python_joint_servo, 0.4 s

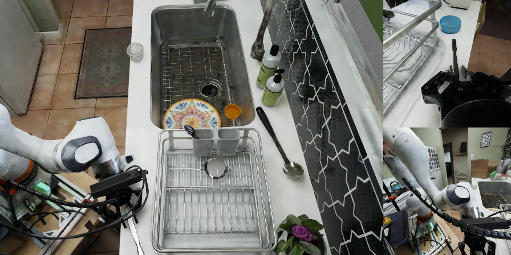R joints -27 -15 -43 -154 -91 135 -53, 475 69 21, 63 -41 -66, -55 -84 0, 33. Camera 752 -11 965, -27 43 -86, 84 54 0
arm.servo_j([-0.476, -0.266, -0.743, -2.695, -1.586, 2.348, -0.920])
arm.gripper.move(0.033)

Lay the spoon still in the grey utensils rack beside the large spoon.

arm.servo_j([-0.476, -0.270, -0.741, -2.700, -1.585, 2.342, -0.921])
